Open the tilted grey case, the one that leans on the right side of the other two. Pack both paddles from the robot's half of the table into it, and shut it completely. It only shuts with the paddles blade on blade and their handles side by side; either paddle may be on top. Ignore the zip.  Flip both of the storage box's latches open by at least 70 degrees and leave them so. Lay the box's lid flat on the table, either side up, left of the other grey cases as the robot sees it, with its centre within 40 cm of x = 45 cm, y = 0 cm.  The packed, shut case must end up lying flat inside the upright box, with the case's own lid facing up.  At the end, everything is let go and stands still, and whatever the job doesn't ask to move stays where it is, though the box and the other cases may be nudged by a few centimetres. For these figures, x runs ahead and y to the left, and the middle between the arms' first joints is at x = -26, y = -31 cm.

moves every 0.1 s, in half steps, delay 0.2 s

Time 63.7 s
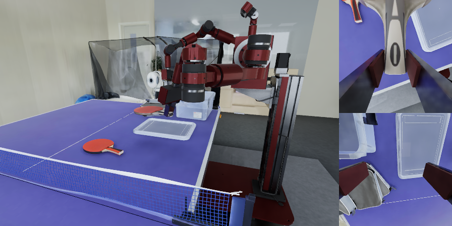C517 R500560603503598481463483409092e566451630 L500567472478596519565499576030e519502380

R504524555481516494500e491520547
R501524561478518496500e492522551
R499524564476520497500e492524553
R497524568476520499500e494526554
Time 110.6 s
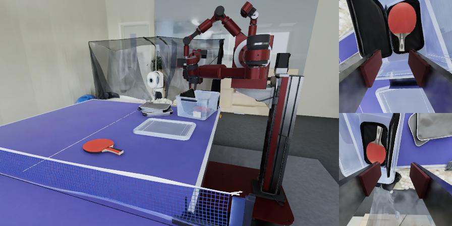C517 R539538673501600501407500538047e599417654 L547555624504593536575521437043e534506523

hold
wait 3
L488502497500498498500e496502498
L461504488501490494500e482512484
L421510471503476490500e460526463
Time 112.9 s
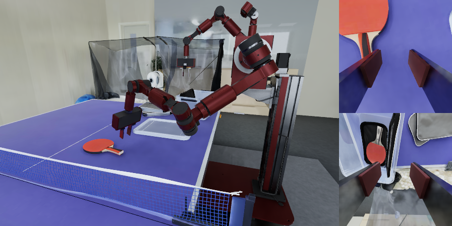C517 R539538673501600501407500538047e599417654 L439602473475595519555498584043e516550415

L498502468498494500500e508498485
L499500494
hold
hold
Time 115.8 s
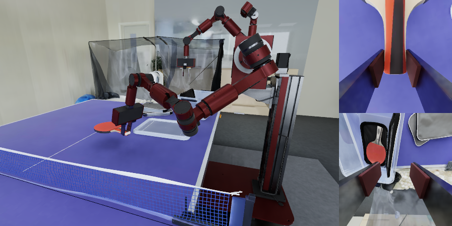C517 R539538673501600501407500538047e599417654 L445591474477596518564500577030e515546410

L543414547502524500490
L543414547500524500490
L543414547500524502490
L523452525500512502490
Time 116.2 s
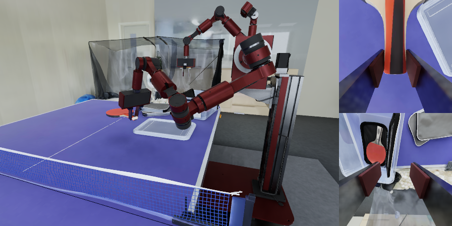C517 R539538673501600501407500538047e599417654 L454573484481596522576500565030e511541413

L505486509
hold
hold
hold
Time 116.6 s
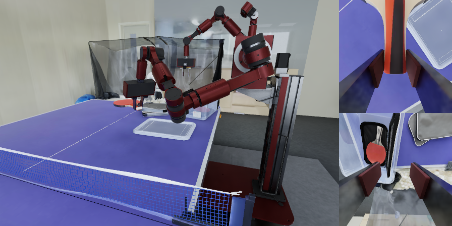C517 R539538673501600501407500538047e599417654 L459564489482595525581500558030e507536417

L503500512500502498490e497500508
L509504549502510496490e489498531
L520506597507518493490e481496560
L534504645509526491490e474490594
L551502681509534489490e473482622
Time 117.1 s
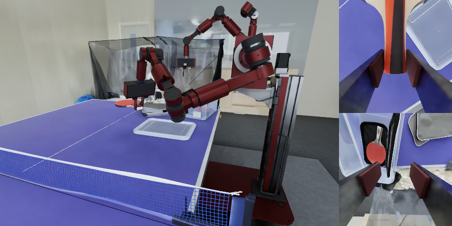C517 R539538673501600501407500538047e599417654 L460565499487595528584496554030e505536425

L570498703507538489490e478474644
L596490726507542489490e488464666
L621484735507544489490e503454677
L642480731505544492490e520446683
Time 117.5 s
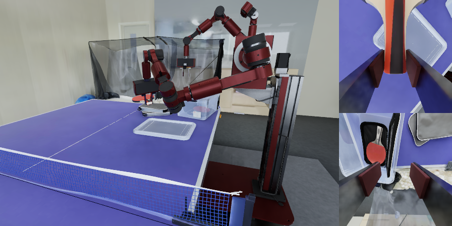C517 R539538673501600501407500538047e599417654 L472566535501594534594487532030e502532448

L661478719504544496490e540438683
L675478700502542498490e559436675
L676482674500538500490e575436661
L680484656502536504490e590436649
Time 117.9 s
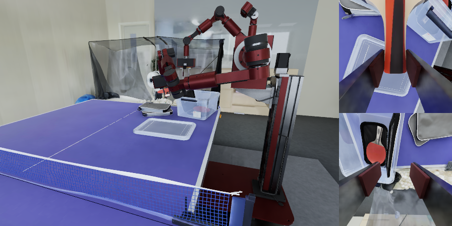C517 R539538673501600501407500538047e599417654 L502562582517592534598481501030e507521485

L673488632501532506490e599444627
L655494606501528506490e599452605
L640496586501524508490e595460587
L614498563501518508490e581468565
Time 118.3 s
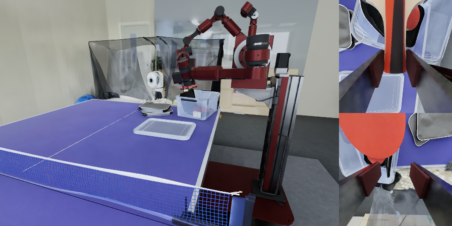C517 R539538673501600501407500538047e599417654 L539560613523593530596484476030e525509514

L586500544501512506490e560478543
L548500523502506504490e536488524
L517500508e513498507
hold
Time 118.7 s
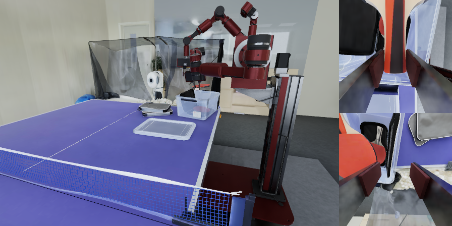C517 R539538673501600501407500538047e599417654 L560559625522594528593489465030e540503527

hold
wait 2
L498522504e504514500
L489580507500500498490e510548501
L489644507e518582498
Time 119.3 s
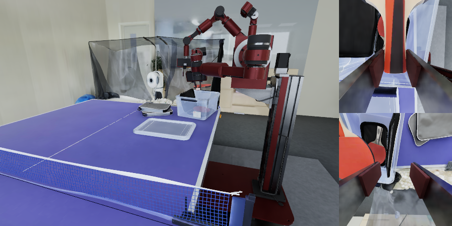C517 R539538673501600501407500538047e599417654 L561560626521594528593489464030e542504528

L498676502e529600495
L507664493e531592493
L511612489e523562492
L507546495e510526497
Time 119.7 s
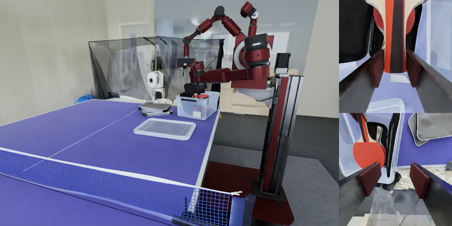C517 R539538673501600501407500538047e599417654 L559589627522593528593489464030e546518528

L502508500
hold
hold
hold
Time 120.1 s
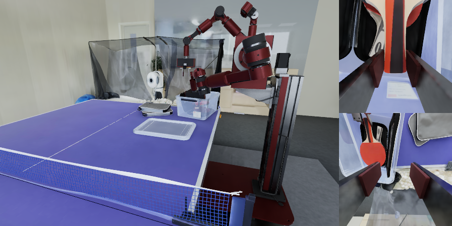C517 R539538673501600501407500538047e599417654 L560599625522593528593488465030e549525527

L504510498500502502490
L504520498498502502490
L506520499
L508518499498500502490
L504512500
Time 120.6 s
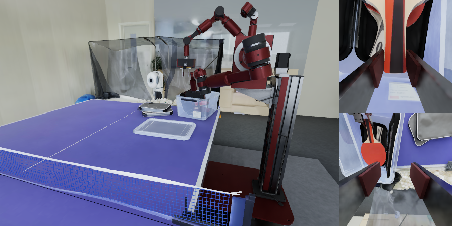C517 R539538673501600501407500538047e599417654 L560601625521594527593490464030e550525528

L504510500
L504514498498500500490
L504514498
L506512499
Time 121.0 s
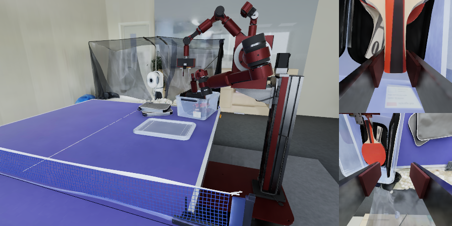C517 R539538673501600501407500538047e599417654 L561604625521594526593490464030e552526528

L504512498498500502490
L502510500
L504508500
L502508498
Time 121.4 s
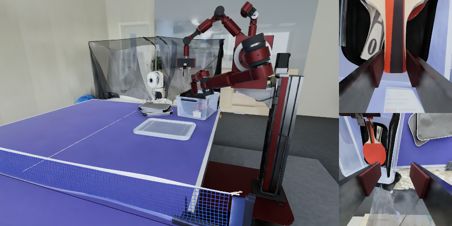C517 R539538673501600501407500538047e599417654 L561606625520595525593490464030e555527529

L502506496
L502506498
L500508498
L502506498
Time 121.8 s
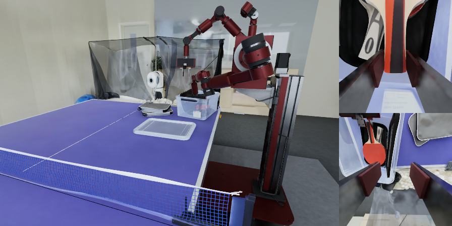C517 R539538673501600501407500538047e599417654 L562607625520595525593490464030e556527529

L502506498
L502506498
L502506498
L502506496
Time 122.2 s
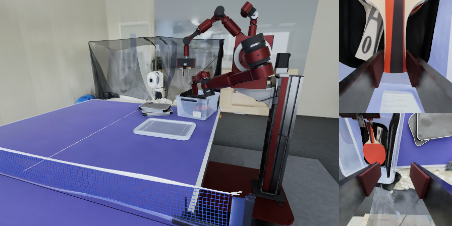C517 R539538673501600501407500538047e599417654 L563609625520595525593490464030e556528529

L502504496
L502504496
L502504498
hold
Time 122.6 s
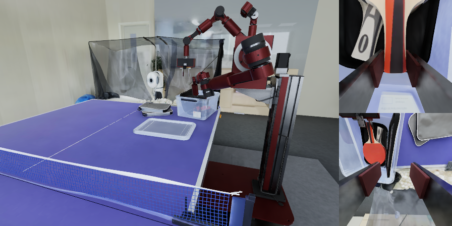C517 R539538673501600501407500538047e599417654 L563610624520595525593490464030e555529528

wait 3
L500500500500500500514
L500500500500500500512
L500500500500500500506
hold
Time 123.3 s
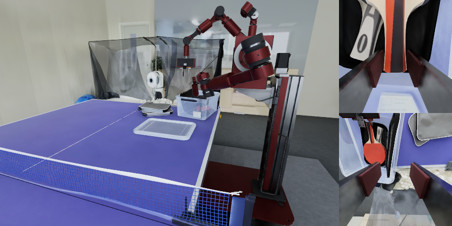C517 R539538673501600501407500538047e599417654 L563610624520595525593490464044e555529528

hold
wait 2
L498460496
L497420494
L489400493
